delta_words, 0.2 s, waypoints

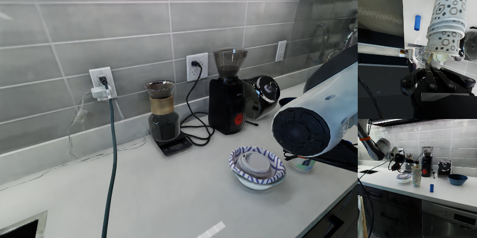R 398 210 419, 73 22 65, -68 13 72, 4. Camera 429, -3 47 88, 100 6 0

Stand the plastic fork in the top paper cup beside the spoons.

R down 2 away 3 tipaway 0 close 3
